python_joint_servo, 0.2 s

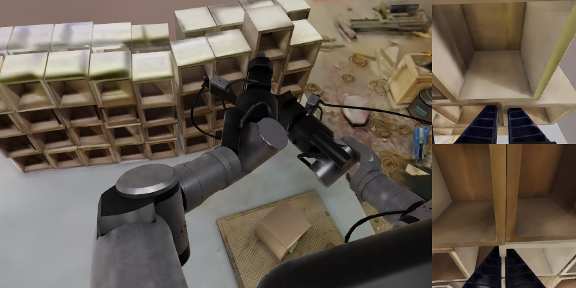R joints -33 -8 3 -46 20 -24 28, 618 -136 175, 97 24 -4, -4 -1 -100, 7. L joints -66 15 -73 -61 131 -44 64, 612 -114 311, 93 -36 0, 0 0 100, 14. Camera 51 188 806, 55 -20 -81, -29 -96 4
right.servo_j([-0.575, -0.138, 0.051, -0.804, 0.346, -0.424, 0.488])
right.gripper.move(0.007)
left.servo_j([-1.157, 0.262, -1.275, -1.073, 2.290, -0.760, 1.110])
left.gripper.move(0.014)

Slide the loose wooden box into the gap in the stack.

right.servo_j([-0.586, -0.150, 0.087, -0.776, 0.249, -0.440, 0.435])
right.gripper.move(0.033)
left.gripper.move(0.000)
